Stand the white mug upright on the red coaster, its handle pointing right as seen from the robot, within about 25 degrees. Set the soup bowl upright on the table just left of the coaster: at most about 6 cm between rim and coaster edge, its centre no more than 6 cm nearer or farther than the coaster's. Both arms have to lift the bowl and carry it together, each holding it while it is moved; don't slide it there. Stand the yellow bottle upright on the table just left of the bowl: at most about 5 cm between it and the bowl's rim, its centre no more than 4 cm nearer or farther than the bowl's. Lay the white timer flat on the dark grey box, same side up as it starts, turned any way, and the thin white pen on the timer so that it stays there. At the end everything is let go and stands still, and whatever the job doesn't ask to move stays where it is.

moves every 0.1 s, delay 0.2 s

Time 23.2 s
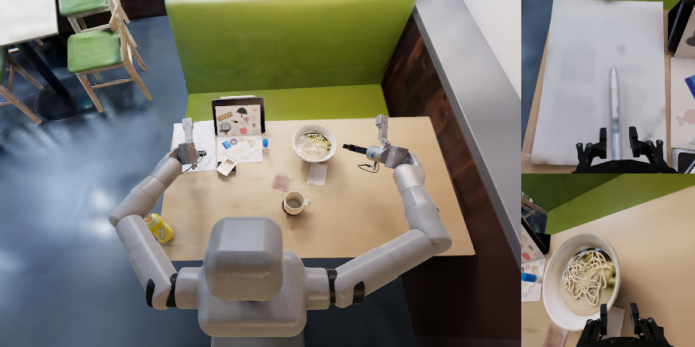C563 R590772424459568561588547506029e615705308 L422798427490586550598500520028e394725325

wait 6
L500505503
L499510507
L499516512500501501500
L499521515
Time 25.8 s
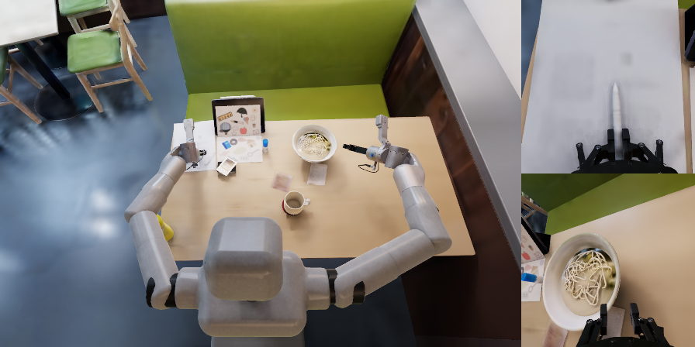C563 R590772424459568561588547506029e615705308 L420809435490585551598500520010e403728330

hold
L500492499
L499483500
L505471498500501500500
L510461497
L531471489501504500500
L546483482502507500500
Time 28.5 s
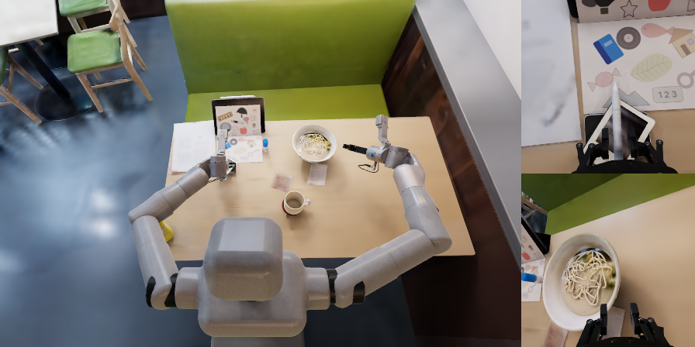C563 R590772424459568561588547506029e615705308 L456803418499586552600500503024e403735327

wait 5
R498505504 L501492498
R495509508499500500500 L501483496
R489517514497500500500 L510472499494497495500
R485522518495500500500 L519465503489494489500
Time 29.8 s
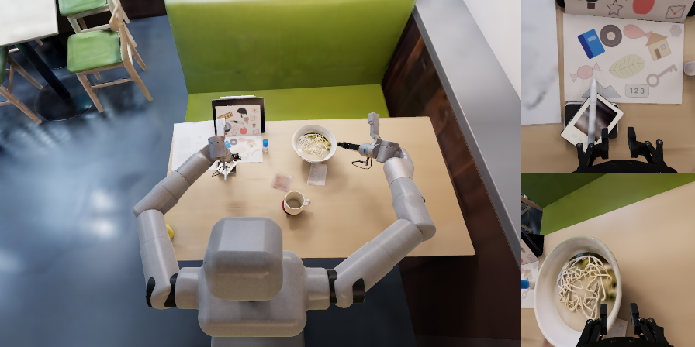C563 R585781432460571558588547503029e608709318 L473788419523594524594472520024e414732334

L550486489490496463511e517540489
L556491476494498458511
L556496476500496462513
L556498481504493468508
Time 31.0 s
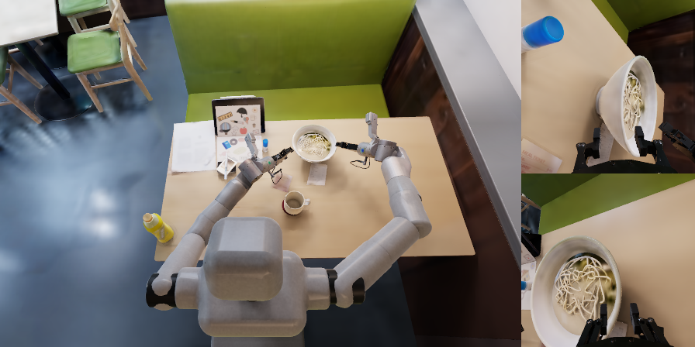C563 R585782432460571557588547503029e606709320 L529784422556551565551417522043e442761318

hold
hold
hold
hold
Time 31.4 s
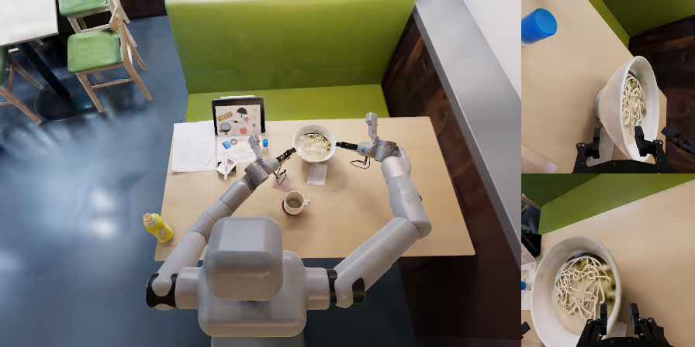C563 R585782433460571557588547503029e605710321 L531785422556551566551417521043e444759320

R497504503 L504503504
R495508507 L507506507
R490514511 L512510511
R488518514 L516512515e513482516
R488518512 L514511513e512480516
R490515510 L510508512
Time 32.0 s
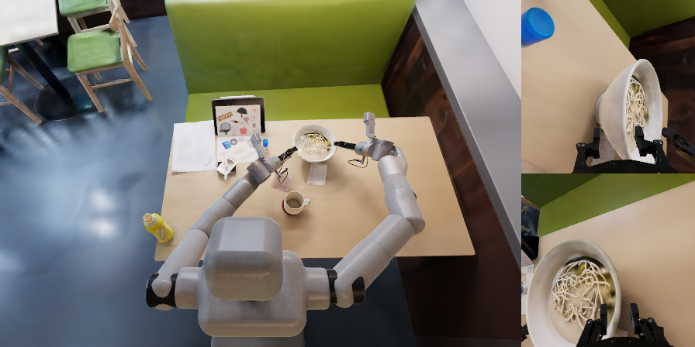C563 R583786436460571558588547503029e602712324 L535789426556551565550416522043e447756322

R493511508 L509506509
R494509507 L508505506
R497505504500500499471 L505502503500501500460
R498502501500500499471 L503500500500501500460e498493506
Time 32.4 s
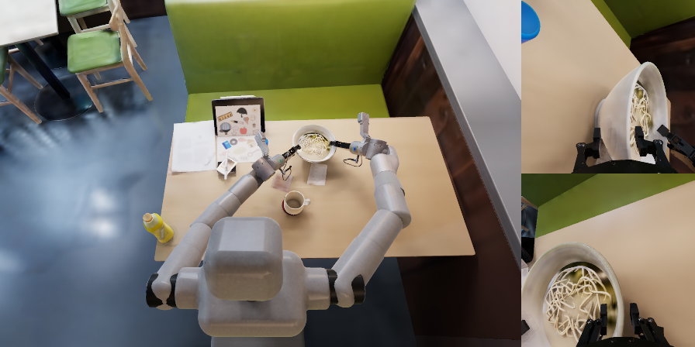C563 R580791440460571557588547503029e596715328 L538791431555551566551417522043e451751326

R500500500500500500483 L502499499500500500470e497495505
R500499500500500500493 L500501500500500501481
R499500500500500500493 L500501500500500501481
R499500500500500500493 L500501500500500501481
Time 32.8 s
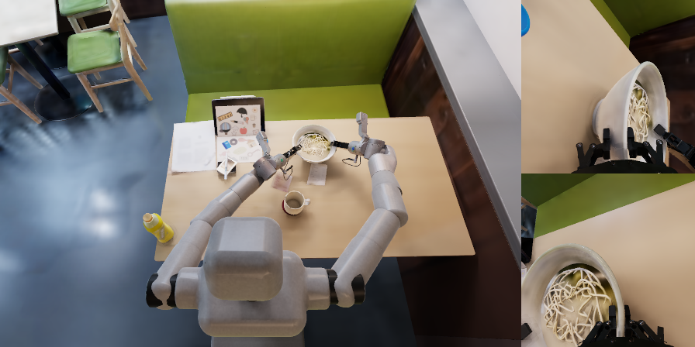C563 R580792440460571557588547503008e595716329 L539791431556551565551417521020e451749328

R500494500 L500495500
R500488500 L500488500
R497477498 L497476497
R494467496 L493466495
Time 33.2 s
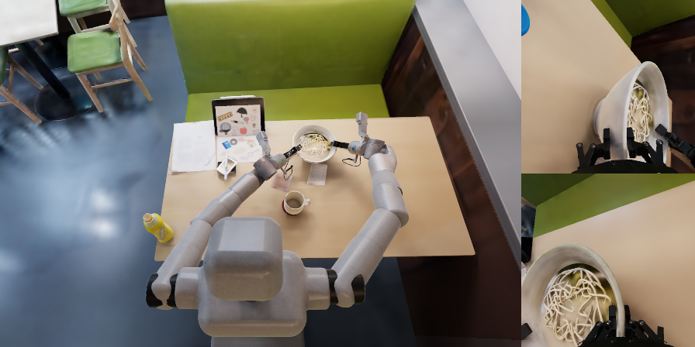C563 R580791440460572556589546503008e597715328 L539791430555553565553418522019e450749327

R482471486501499501493 L482470484500499500490
R472480476501498501493 L473479473499498501490e458512493
R466489469501497500493 L467489467500498502490e454514488
R465493467e521503475 L466493465501498503490
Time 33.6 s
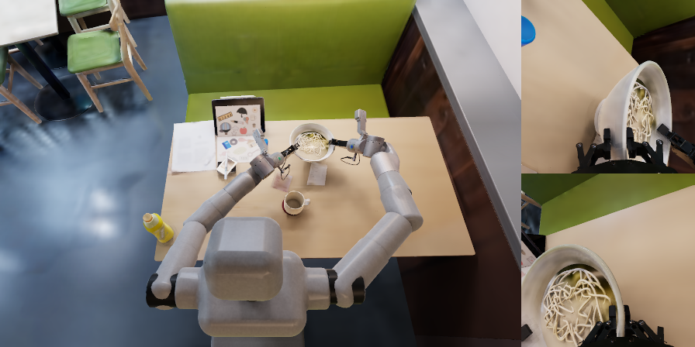C563 R570782432459572556589546504008e605711321 L530782421552556565554420525018e438753325

R464496467501497501493e517506478 L465495464500498503490
R464499466500497502493 L465496464499498503490
R464499466 L465496465499498503490
R463497467500498500493 L465496465499498502490
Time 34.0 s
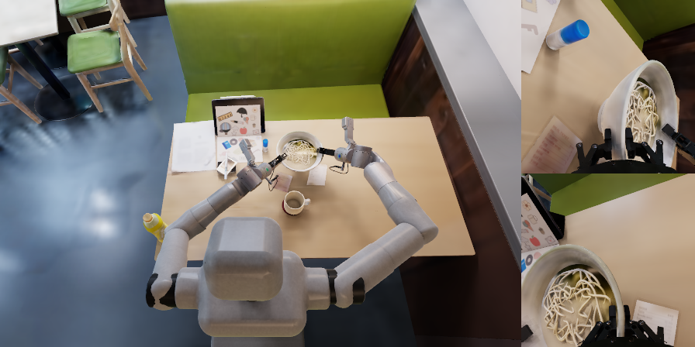C563 R557781421458572555588546507008e611710313 L517781409547559565558423528016e423758319

R463496466 L464496465499499502490
R463496466 L464496465499500503490e469505473
R463496465e505508490 L463495467499501503490e468502473
R464497464501502501493e503511491 L463495468498502503490
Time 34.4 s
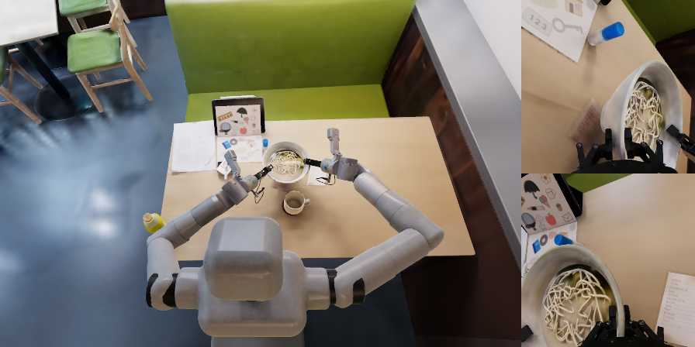C563 R541780407457572554588546509008e613711309 L501781394543563564561427531015e408759310

R463498461500505502493 L461496470498505504490
R463498459500506501493 L461496471499507504490
R461496459501508500493 L459495474500509504490
R460496458500510500493 L458496475499510504490
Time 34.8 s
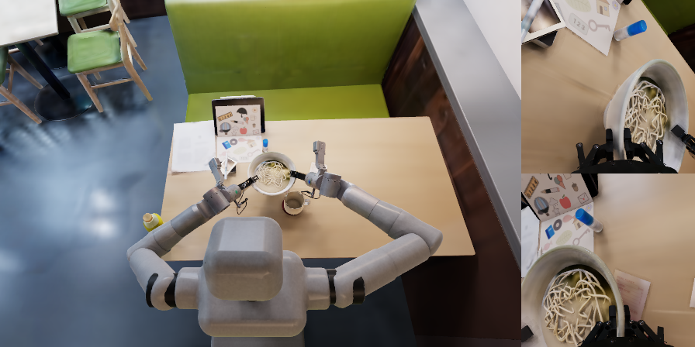C563 R527780392460572557589546503008e613715308 L485780382544567559567431528013e393755300

R460498458500509501493e482526517 L458497477499510504490
R461499460500509501493e476531520 L460498478500510504490e470471466
R471513470499506501493 L471511485500506504490e483485472
R481525481499503501493 L483524491499503502490
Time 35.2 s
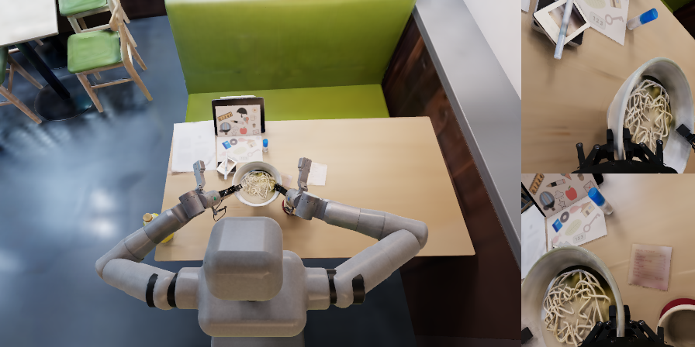C563 R512778376470571564588546489008e608722313 L469779372549570551574435518012e379745289

R492528491 L493527495
R496525496 L497524497
R499517499 L500516499
R500511499 L501512500e505509496
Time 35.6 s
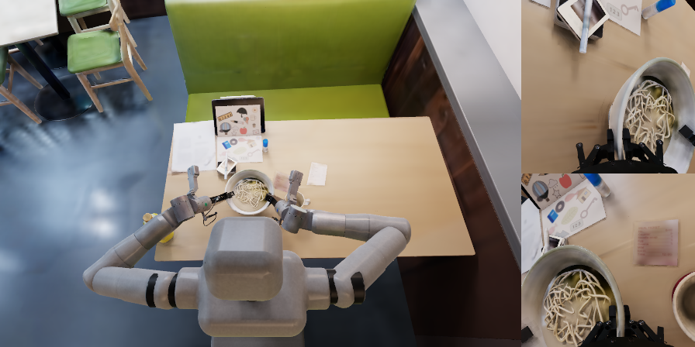C563 R507788372472571564588546487008e603729316 L464788370549572549576437516011e376743282

R500505500 L501505501e504508497
hold
hold
L501499501
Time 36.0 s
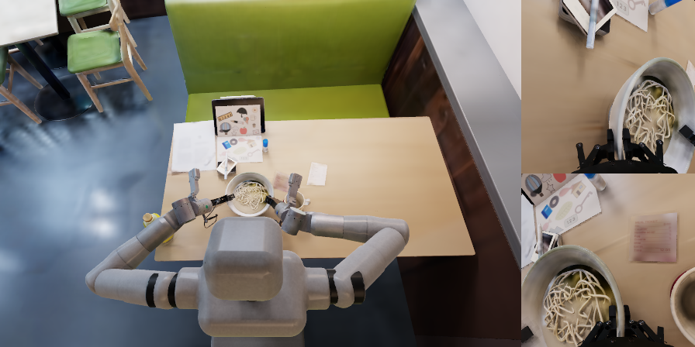C563 R507791372472572564588546486008e602730316 L465791369550572549576437516011e377745281

L501498501
L500499501
R500499501500500500521 L500499501500499500518
R500499500500500500521 L500499501500499500518
R500500500500500500516 L501500499500500500514
L501501498
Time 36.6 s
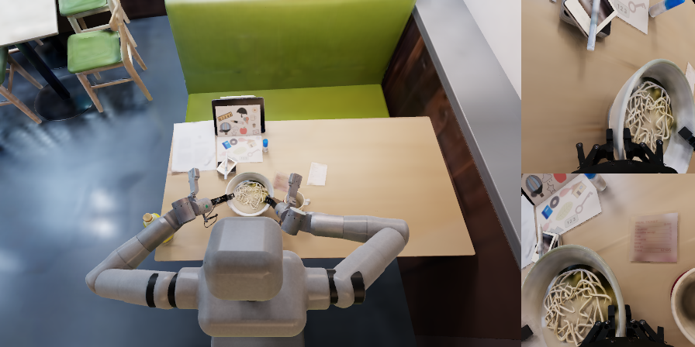C563 R507791372472572564588546486025e602731316 L464791370549572550576437517025e377745281

L501501498
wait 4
R503494500 L494493499
R507488499 L489487498
R513476501 L479474501502501500500
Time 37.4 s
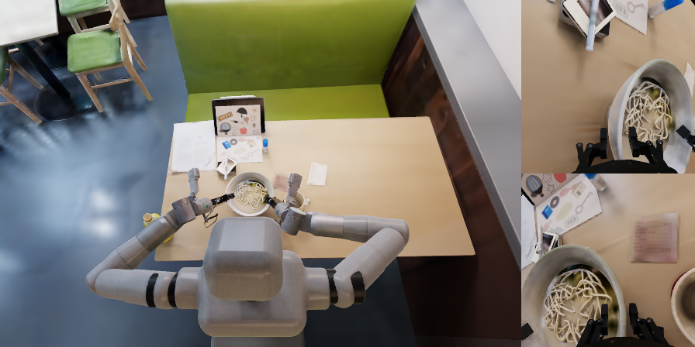C563 R508790371472572564587547486027e604729315 L464789369550572549575436517027e375741280

R518468502 L474464502503502499500
R519461518 L469455515506504497500
R520459531 L469451525508507495500e492480494
R518460537 L466449530510507495500e496488497
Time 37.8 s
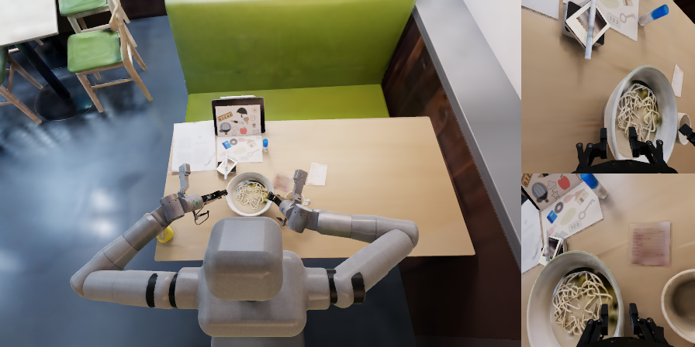C563 R513780372471573562588546486027e608724313 L457776371555568549573433511027e371734278

R517464535 L467447529510507494500
R512474525e503496497 L463448519513507498505
R509482518e502501497 L460445513517507502505
R505495507 L457453497518508509510
